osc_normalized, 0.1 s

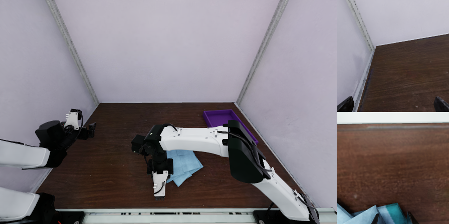R 145 30 21, -16 -4 -99, -1 100 -4, 31. L 375 436 130, 97 4 -24, 0 -98 -18, 94. Camera -79 3 575, 78 0 -63, 0 -100 0

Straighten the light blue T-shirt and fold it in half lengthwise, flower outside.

[0.000, 0.000, 0.000, 0.000, 0.000, 0.000, 0.37, 0.000, 0.000, 0.000, 0.000, 0.000, 0.000, -1.00]
